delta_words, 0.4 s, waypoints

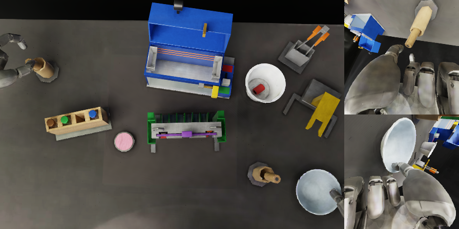R 398 830 -49, -41 77 49, -89 -46 -2, 0, tips -44 -83 191, -43 -88 191, -29 -70 100, -9 -76 95, 9 -85 85. L -349 734 264, 49 80 35, -45 -11 88, 31, tips -47 77 194, -44 115 194, -23 78 97, -4 79 91, 17 85 83. Camera 866, -1 99 16, 100 1 0

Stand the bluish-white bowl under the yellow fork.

R up 14 tipaway 0 close 1t499501501i500499501 L left 1 down 1 away 1 tipaway 0 open 1t500501500i501498500m500500500r500500500
